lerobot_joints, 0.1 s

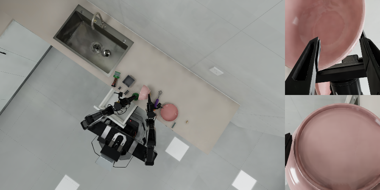R joints 30 139 -67 -70 7 86, 518 -42 137, 83 56 -4, 0 -6 -100, 93. L joints -35 120 -51 -63 5 -70, 447 64 178, 87 -47 -12, -6 -34 94, 37. Camera 422 -28 1478, 5 3 -100, 49 -87 0
{"right_j1.pos": 30.0, "right_j2.pos": 139.5, "right_j3.pos": -66.8, "right_j4.pos": -69.7, "right_j5.pos": 7.1, "right_j6.pos": 86.5, "right_grip.pos": 100, "left_j1.pos": -35.3, "left_j2.pos": 119.6, "left_j3.pos": -50.6, "left_j4.pos": -63.3, "left_j5.pos": 5.0, "left_j6.pos": -70.4, "left_grip.pos": 40}

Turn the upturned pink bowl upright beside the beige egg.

{"right_j1.pos": 30.5, "right_j2.pos": 140.1, "right_j3.pos": -67.5, "right_j4.pos": -70.2, "right_j5.pos": 7.3, "right_j6.pos": 87.3, "right_grip.pos": 56, "left_j1.pos": -34.3, "left_j2.pos": 122.4, "left_j3.pos": -53.0, "left_j4.pos": -69.5, "left_j5.pos": 5.8, "left_j6.pos": -78.2, "left_grip.pos": 39}
